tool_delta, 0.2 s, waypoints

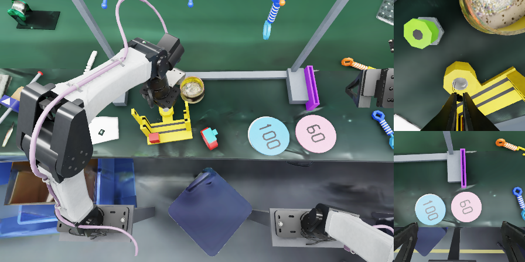R 358 420 219, -2 89 45, 100 3 -2, 90. L -113 651 297, 0 100 0, 88 0 -48, 6. Camera 715, -1 95 30, 100 2 0

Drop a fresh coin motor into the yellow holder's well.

R500500500 L499501491501501501496
